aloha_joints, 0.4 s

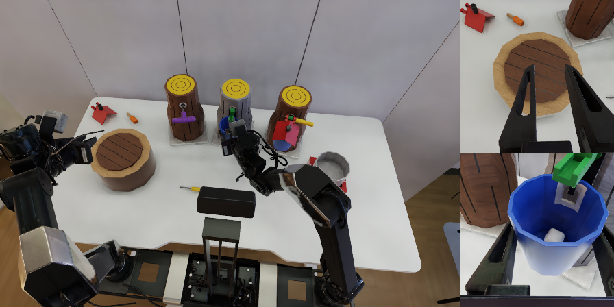R joints 46 121 -64 -44 -19 1, 415 23 138, 88 43 -22, 45 -89 6, 63. L joints 35 65 -68 39 -35 18, 236 380 269, 87 -8 -49, -6 -100 5, 28. Camera -154 -17 865, 55 4 -83, 10 -99 3
[0.608, 1.136, -1.195, 0.673, -0.604, 0.307, 0.29, 0.802, 2.114, -1.109, -0.770, -0.326, 0.025, 0.65]

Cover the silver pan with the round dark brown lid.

[0.608, 1.136, -1.195, 0.673, -0.604, 0.307, 0.29, 0.799, 2.103, -1.111, -0.783, -0.329, 0.024, 0.23]
